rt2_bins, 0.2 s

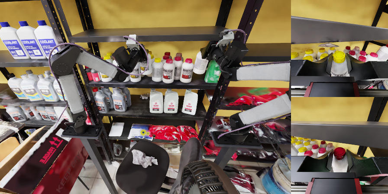R 364 -285 227, 91 26 32, 28 -96 0, 47. L 365 82 221, 87 -31 38, -36 -93 7, 46. Camera -416 -8 443, 80 9 -59, 9 -100 -3

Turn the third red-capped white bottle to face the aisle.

0 128 128 122 134 136 102 158 129 127 124 130 132 141 174
